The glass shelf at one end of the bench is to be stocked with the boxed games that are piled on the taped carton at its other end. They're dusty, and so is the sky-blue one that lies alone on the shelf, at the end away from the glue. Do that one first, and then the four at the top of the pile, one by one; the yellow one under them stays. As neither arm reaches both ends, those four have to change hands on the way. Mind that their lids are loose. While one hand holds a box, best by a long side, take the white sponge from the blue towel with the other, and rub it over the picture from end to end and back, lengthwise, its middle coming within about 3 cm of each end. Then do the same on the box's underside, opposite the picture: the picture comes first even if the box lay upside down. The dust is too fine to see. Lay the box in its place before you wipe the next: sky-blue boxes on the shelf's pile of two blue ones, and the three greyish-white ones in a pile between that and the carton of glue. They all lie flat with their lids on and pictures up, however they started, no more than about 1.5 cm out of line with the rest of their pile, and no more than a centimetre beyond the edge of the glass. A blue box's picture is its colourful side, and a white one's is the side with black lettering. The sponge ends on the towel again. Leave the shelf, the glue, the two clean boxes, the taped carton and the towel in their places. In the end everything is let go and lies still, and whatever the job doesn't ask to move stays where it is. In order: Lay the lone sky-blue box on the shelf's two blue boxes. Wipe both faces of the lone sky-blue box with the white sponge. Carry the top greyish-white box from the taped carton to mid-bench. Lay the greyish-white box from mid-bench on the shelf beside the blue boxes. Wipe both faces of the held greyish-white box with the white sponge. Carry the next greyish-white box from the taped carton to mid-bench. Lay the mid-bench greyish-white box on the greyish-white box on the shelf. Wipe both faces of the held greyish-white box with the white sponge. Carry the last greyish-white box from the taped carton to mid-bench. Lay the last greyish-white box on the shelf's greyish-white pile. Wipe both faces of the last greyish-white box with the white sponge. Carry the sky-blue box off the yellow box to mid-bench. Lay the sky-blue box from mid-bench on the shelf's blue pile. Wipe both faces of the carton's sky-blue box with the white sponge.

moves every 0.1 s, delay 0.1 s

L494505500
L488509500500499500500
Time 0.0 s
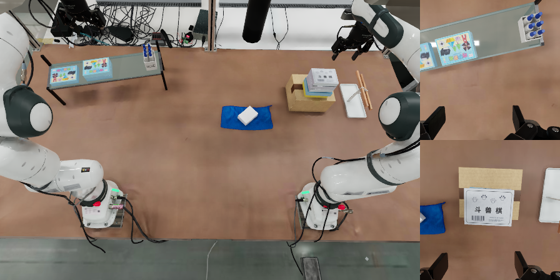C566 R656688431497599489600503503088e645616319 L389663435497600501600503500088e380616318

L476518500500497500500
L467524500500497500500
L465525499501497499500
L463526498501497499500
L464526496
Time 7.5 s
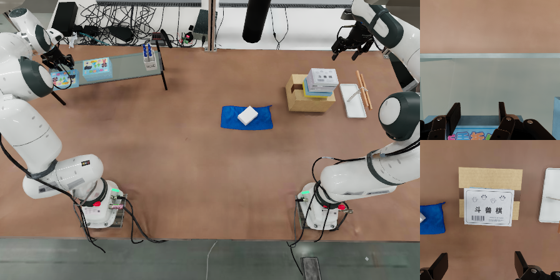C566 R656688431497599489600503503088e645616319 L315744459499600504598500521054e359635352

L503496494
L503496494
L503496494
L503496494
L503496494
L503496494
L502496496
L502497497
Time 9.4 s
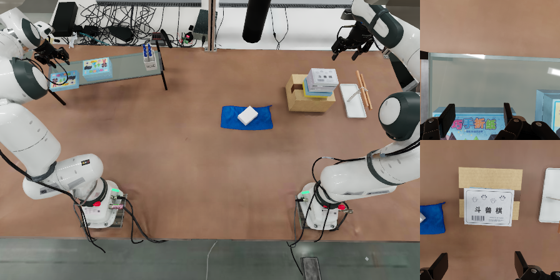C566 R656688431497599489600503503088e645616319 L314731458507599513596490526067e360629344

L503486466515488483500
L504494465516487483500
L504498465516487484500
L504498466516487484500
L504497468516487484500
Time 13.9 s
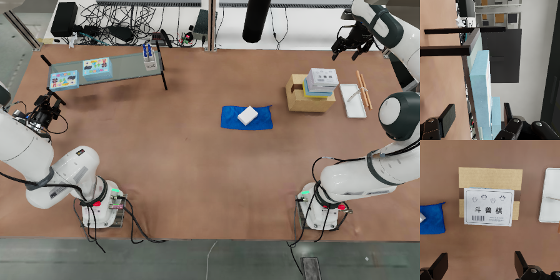C566 R656688431497599489600503503088e645616319 L312740418519502598501400502067e342629329

L503503528
L503504528
L503506527
L503507524
L502507523
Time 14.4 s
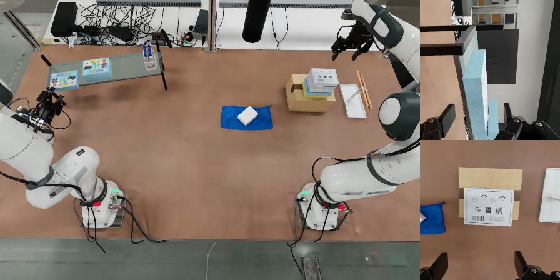C566 R656688431497599489600503503088e645616319 L313739425518500598500400500067e341629331

L502507521
L502506520
L502506516
L502506516
L502506517
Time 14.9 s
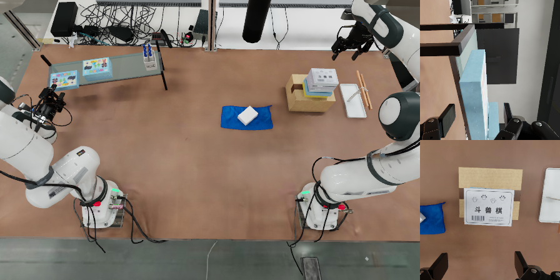C566 R656688431497599489600503503088e645616319 L314740429518500598501400499067e342630332

L502506516
L502506515
L501506512
L500506511
L500506510
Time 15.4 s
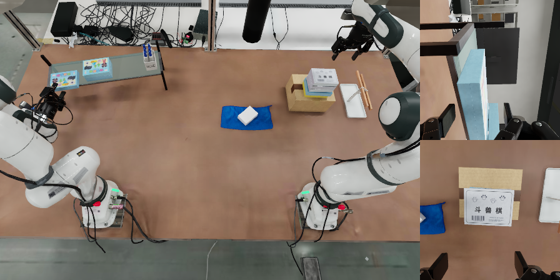C566 R656688431497599489600503503088e645616319 L315740431519500598501400500067e342631333

L500506510
L500506510
L500506509
L501505509
L501504506
L500502504
L500501503
L500500502
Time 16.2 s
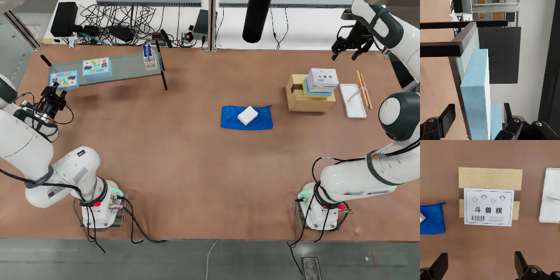C566 R656688431497599489600503503088e645616319 L315741432519500598501400500067e341632335

L500500502
L500500502
L500500502
L500500502
L500500502
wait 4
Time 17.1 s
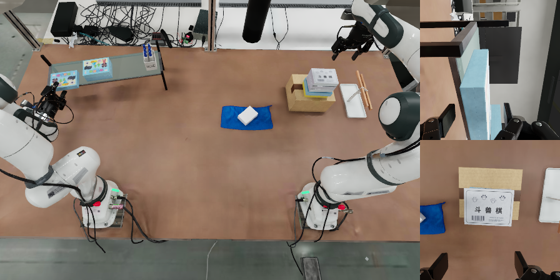C566 R656688431497599489600503503088e645616319 L315741433520500598500400501067e341632335

hold
R494505499500502500500 L500501500500500500460
R488509498500503500500 L500501500500500500460
R477518495501506500500 L500500500500500500460
R466525494502509499500 L500500500500500500460
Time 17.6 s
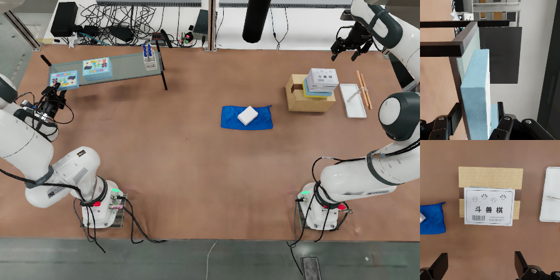C566 R655690431497599489600503502088e644616319 L315741433520501598499400501043e341632335

R463527492502509499500 L500500500500500500464
R460527488502510500500 L500500500500500500472
R461525486502511500500 L500500500500500500473
R461524484503512500500 L500500500500500500473
R460525484503512500500 L499495499
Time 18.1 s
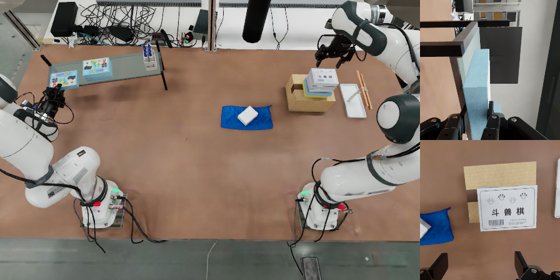C566 R642701431498599489600501491088e642616319 L315741433520501598499400501026e341632335

R459525483503512500500 L499491498
R459525483503512501500 L499488497
R459526484503512501500 L499477495
R459526484503512501500 L499467492
R460525485503512501500 L500457489
